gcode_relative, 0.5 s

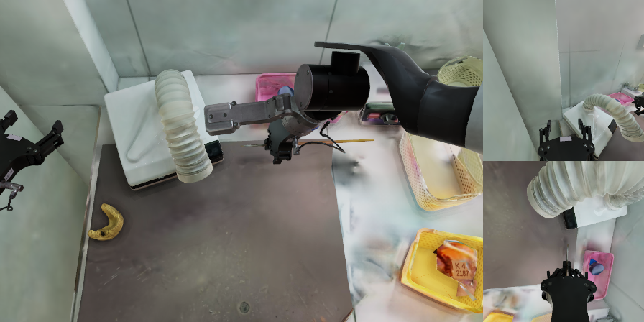R 477 -56 110, 20 23 -95, 98 3 22, 5. L 465 323 231, 93 -27 -27, -28 -96 -2, 71. Camera 118 16 790, 43 -2 -90, -5 -100 0

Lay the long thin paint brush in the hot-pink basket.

T1 G91 G1 X41.8 Y8.0 Z4.3 A2.4 B-3.4 C-2.8 S0.0
